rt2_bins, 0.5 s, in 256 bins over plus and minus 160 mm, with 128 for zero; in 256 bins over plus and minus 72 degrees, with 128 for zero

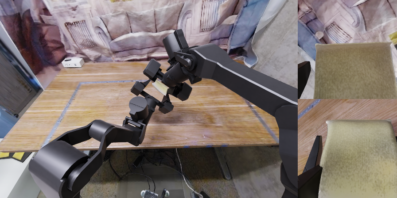R 463 -12 208, 53 32 -78, -29 -80 -52, 61. L 494 -8 180, 89 -43 14, 30 80 52, 86. Camera 67 43 546, 69 -1 -72, -4 -100 -2

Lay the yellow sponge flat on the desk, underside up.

0 128 128 128 131 127 127 97 130 127 128 132 127 127 75
